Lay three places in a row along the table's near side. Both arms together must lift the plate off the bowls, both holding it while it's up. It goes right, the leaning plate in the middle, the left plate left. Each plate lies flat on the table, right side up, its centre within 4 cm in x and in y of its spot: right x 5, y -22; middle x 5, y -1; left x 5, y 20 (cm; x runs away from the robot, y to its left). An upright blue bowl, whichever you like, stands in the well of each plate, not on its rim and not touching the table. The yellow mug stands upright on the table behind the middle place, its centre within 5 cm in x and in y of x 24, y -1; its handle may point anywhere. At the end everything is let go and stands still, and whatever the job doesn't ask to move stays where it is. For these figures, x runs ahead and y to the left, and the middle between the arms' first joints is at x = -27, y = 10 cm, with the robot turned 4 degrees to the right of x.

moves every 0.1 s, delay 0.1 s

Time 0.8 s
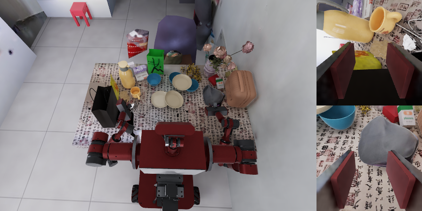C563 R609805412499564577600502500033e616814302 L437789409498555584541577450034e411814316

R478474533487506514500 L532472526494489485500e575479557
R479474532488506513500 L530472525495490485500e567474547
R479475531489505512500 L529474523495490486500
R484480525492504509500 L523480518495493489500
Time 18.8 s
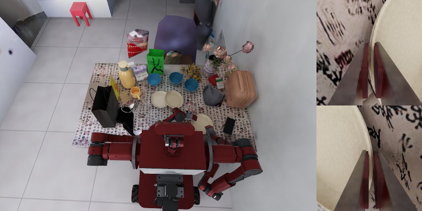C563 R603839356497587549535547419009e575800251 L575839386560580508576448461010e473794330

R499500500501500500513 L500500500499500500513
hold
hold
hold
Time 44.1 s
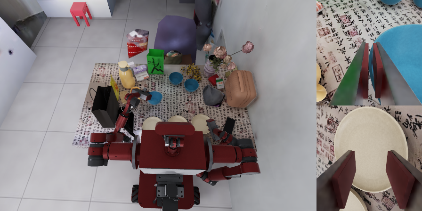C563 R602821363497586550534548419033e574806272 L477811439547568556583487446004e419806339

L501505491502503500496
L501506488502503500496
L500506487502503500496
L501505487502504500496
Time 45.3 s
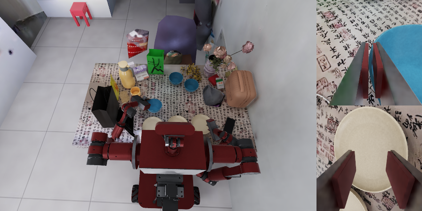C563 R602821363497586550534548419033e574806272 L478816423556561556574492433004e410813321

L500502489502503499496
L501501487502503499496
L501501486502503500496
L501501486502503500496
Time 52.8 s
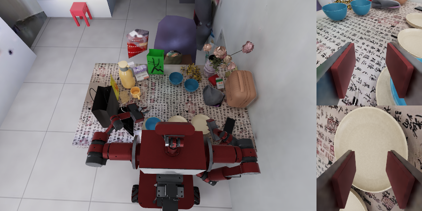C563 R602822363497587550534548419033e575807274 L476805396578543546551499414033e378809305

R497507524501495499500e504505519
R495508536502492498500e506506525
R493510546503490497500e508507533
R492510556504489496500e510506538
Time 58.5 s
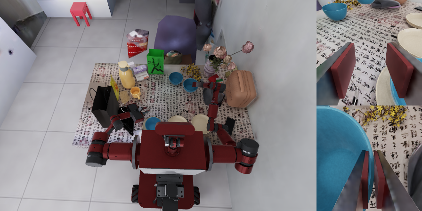C563 R585811457481579559598516509005e605796347 L476805396578543546551499414033e378809305

R467502450504482499495e527525471
R458508433503477498495e531526466
R452515416500473498495e533525463
R451520404498471498495e532521462
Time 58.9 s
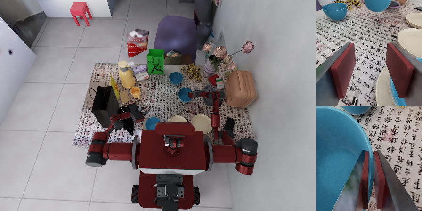C563 R567814432465577553591514540005e615805335 L476805396578543546551499414033e378809305

R455522399497471498495e530517463
R465521403495474498495e526513467
R477517420495480499495e520509475
R488511451497488499495e513505484
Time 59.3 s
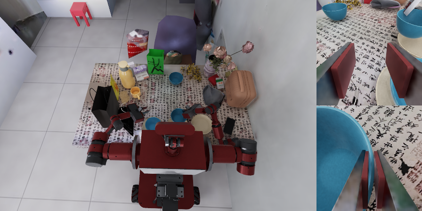C563 R550822391450581531569515571005e625811323 L476805396578543546551499414033e378809305

R497505483499496499495e505502494
R500501498
hold
hold
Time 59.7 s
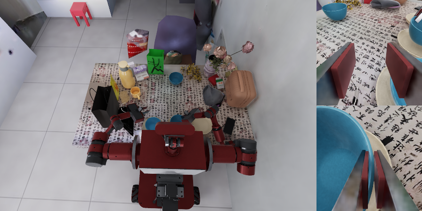C563 R549824387449581529567516573005e628812319 L476805396578543546551499414033e378809305

hold
R500506500
R500512500
R501514499500499501495
R501509500
R500506500
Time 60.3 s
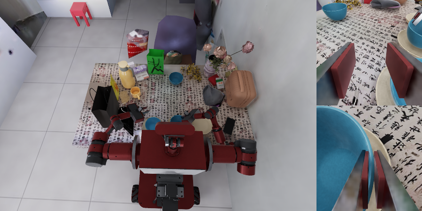C563 R549829387449581528566516573005e629813316 L476805396578543546551499414033e378809305

R500505500
R500503500
R500503500
R500502500500500500519
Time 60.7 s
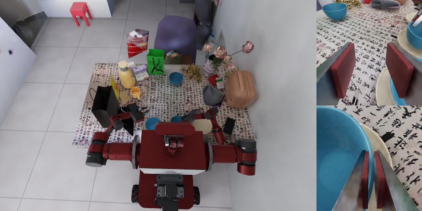C563 R549830387448581528566516573011e629813316 L476805396578543546551499414033e378809305

R500500500500500500519
R500500500500500500505
hold
hold
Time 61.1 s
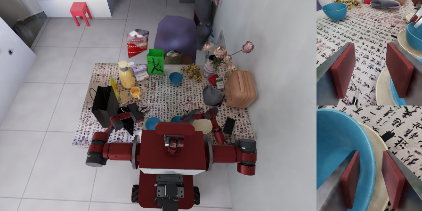C563 R549830387448581528566516573024e629813316 L476805396578543546551499414033e378809305

hold
R501495500
R501490501
R502481503500500500509
R503473504500500500509
R500472513
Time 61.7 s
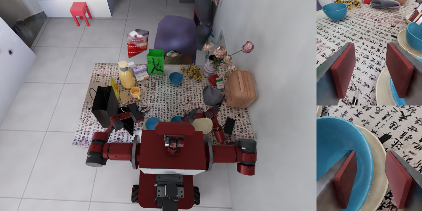C563 R551821388449581528566516573032e628810323 L476805396578543546551499414033e378809305

R497473521
R497473524
R497473523
R498485513
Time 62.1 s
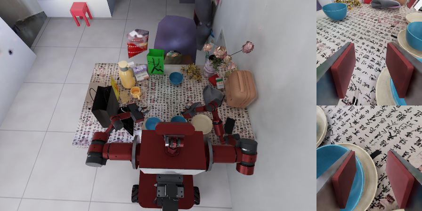C563 R550811397449581528566516573032e625807332 L476805396578543546551499414033e378809305

R499496503
hold
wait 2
R499501505500502500500e499499502
R498502518499506501500e496498505
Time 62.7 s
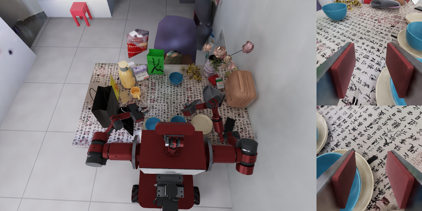C563 R549811400449581529568517571032e623805337 L476805396578543546551499414033e378809305

R497502534499512502500e492495510
R496504549499518503500e489493514
R496506561499521503500e485490517
R498508569499524502500e482488521
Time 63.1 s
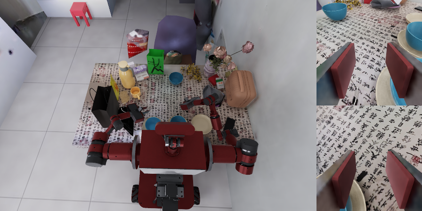C563 R549813423456580542585521548032e618801342 L476805396578543546551499414033e378809305

R501510574501526502500e480485522
R505510577503526502500e479484522
R508510575504526501500e478481523
R509509572506525499500e477479523
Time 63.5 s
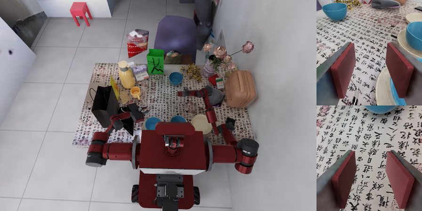C563 R552818452473577558596523515032e611795351 L476805396578543546551499414033e378809305

R511507567508522498500e477478522
R511504560509519498500e478478519
R510501552510516497500e478478518
R508498545510512497500e480479515
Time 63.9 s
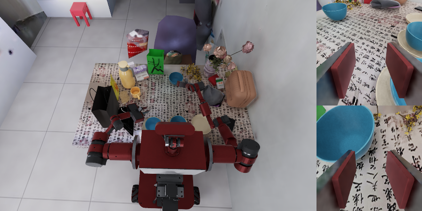C563 R558820479495569572597519488032e602786359 L476805396578543546551499414033e378809305

R506497538510509497500e482480513
R503496530509507497500e484482511
R502495522507504497500e487485509
R501495516505502497500e491489506
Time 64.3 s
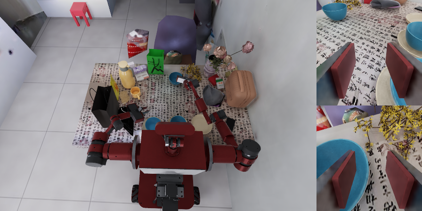C563 R561819493507558581596517479032e595779364 L476805396578543546551499414033e378809305

R500498509503501498500e494493504
R499498503e498498501
hold
hold
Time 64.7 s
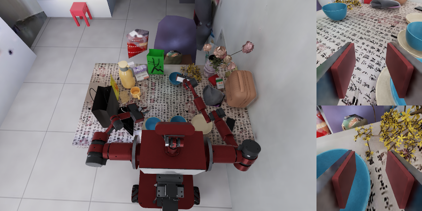C563 R560819495508556582596516479032e593777365 L476805396578543546551499414033e378809305

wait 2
R499506501
R498512502
R497513502500500501500
R497512502
R498509502
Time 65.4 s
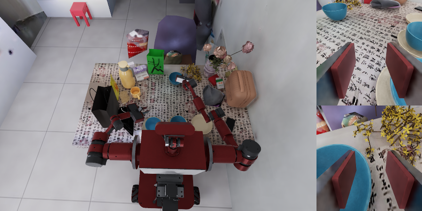C563 R560824496508556582596517479032e592776366 L476805396578543546551499414033e378809305

R498510501
R497512501
R497511500
R498509500500500500491
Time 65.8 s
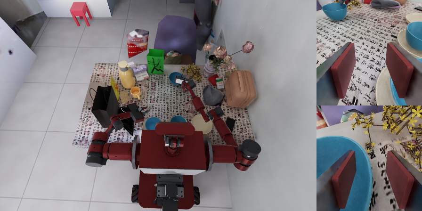C563 R559828496508556582596517479032e590774366 L476805396578543546551499414033e378809305

R498509500500500500491
R499506501
R499503501
R499501500500500500475
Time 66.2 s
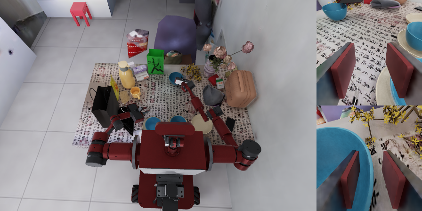C563 R558831496508556582596517479015e588773367 L476805396578543546551499414033e378809305

R500500500500500500475
R500500500500500500494
R500500500500500500494e496501497
R500500500500500500494
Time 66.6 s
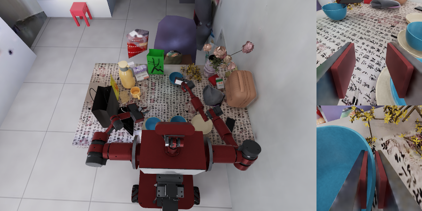C563 R559831497508556582596517479007e588773367 L476805396578543546551499414033e378809305

R499497499
R500494500
R501485500
R502477499
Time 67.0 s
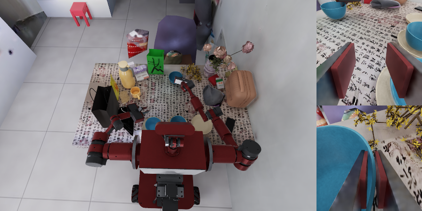C563 R557827496508556582596517480007e588774366 L476805396578543546551499414033e378809305

R505470492500502500493
R508464487500505500493
R514465477500506500493
R518465470500506500493e499526477
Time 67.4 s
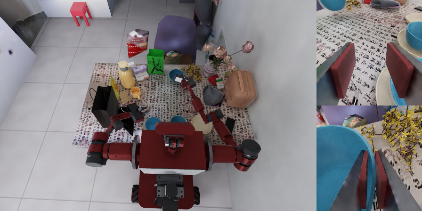C563 R559811487512556582595517474007e590781360 L476805396578543546551499414033e378809305

R521467467500506500493e496523476
R523467467501507500493
R523467468500507500493
R524467469500507500493
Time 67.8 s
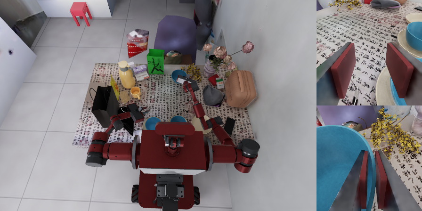C563 R564796472517556581593517468007e590789353 L476805396578543546551499414033e378809305

R523473474500508500493
R522480478500508500493
R517490490500506500493
R513498500500504500493
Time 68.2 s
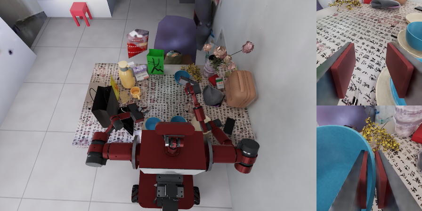C563 R567790463522556580591517463007e589791351 L476805396578543546551499414033e378809305

R513499503
R513499503
R512499503
R512499503
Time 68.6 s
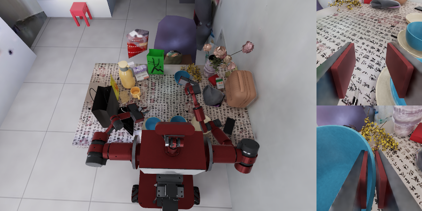C563 R568790464523556579591517462007e589791351 L476805396578543546551499414033e378809305

R508499502
R505499501
R503500501
hold
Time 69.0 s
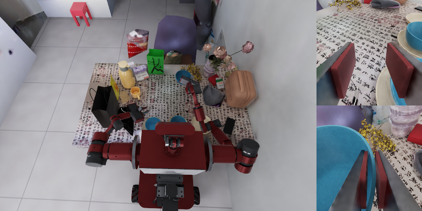C563 R569789464524556579590517461007e589791350 L476805396578543546551499414033e378809305

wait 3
R504505494500501500493e502505496
R516519477499505498493e506516483
R530535455498511497493e511529467
R540546432498515496493e516538451
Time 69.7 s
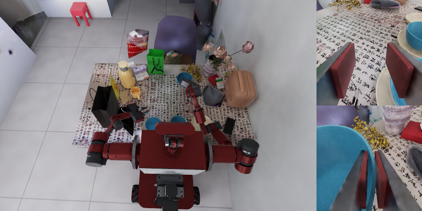C563 R576797454532557576587515453007e591798341 L476805396578543546551499414033e378809305

R545549412498517496493e520542436
R545545396499518497493e522539425
R543537386500518498493e523533417
R539528383501517499493e523524415
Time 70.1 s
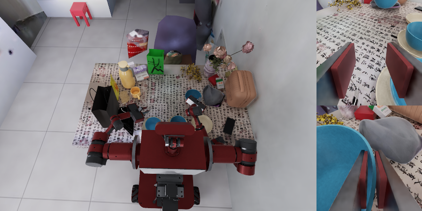C563 R594815410553555564571512431007e599812313 L476805396578543546551499414033e378809305

R533518389501516500493e522514420
R527509403501513502493e518506431
R520504425501510502493e514501446
R512501456500506501493e508499468
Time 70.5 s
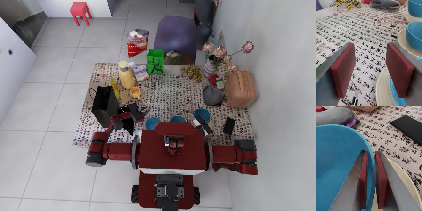C563 R605820366564555553555514418007e606818284 L476805396578543546551499414033e378809305

R505501484e503499488
R501501497
hold
hold
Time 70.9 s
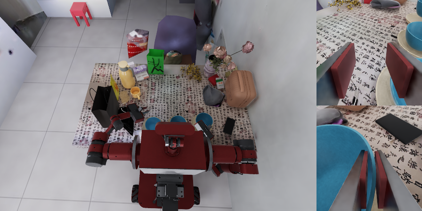C563 R606820364565556552554515417007e607818279 L476805396578543546551499414033e378809305

hold
R500506500
R500512501
R500513500499500501493
R501513500
R500514500
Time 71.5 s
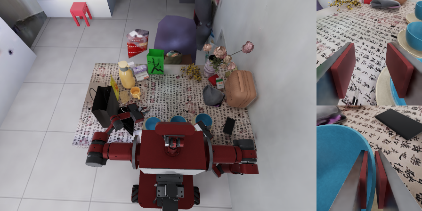C563 R606825364564556552554515417007e609818277 L476805396578543546551499414033e378809305

R500511500
R500507500
R500504500
R500503500
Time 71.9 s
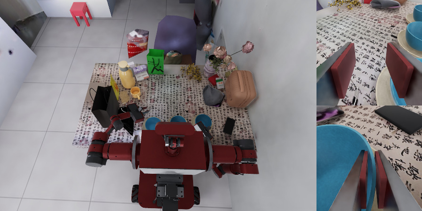C563 R606828364564556552553515417007e610817276 L476805396578543546551499414033e378809305

R500501500500500501517
R500500500500500501517
R500500500500500500505
hold
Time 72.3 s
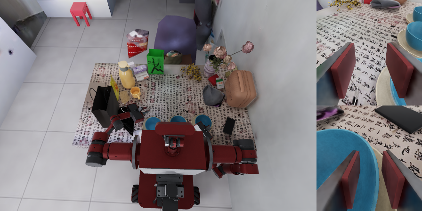C563 R606829364564557552553515417023e610817276 L476805396578543546551499414033e378809305

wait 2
R500495499
R501490499
R502481498500500500509
R503473496500500500509
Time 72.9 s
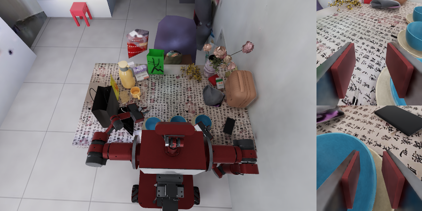C563 R607824363564557552554515417030e609817277 L476805396578543546551499414033e378809305

R501473498
R500474500
R500474500
R499474500
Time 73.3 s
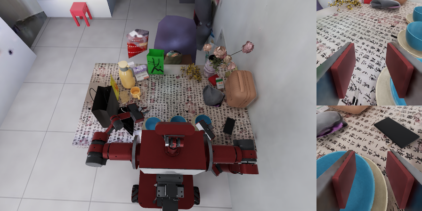C563 R607811363564557552554515417032e604817281 L476805396578543546551499414033e378809305

R499486501
R500497501
hold
hold
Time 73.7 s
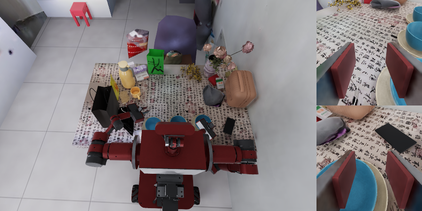C563 R607809363564557552554515417032e602817283 L476805396578543546551499414033e379809306

L496502509500498501500e503501504
L485510533499492505500e512503513
L469517561497483508500e526506525
L455518581495475509500e538506535
L444516588492469509500e547503544
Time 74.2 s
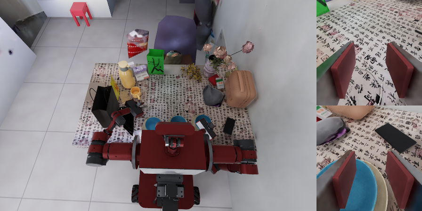C563 R607809363564557552554515417032e602817283 L464812419560554559570501429033e389810315

L438513584489466507500e553498550
L440510571487465504500e557491552
L450508554485466501500e557485550
L463506536485470499500e553480546
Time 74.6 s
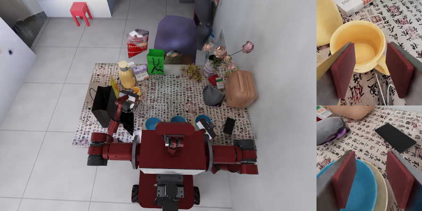C563 R607809363564557552554515417032e602817283 L438819451519571567597498475033e411808334

L477504522487476499500e545479537
L489502511489482499500e535481528
L497499505494490499500e521488516
L500499502498497500500e507495506
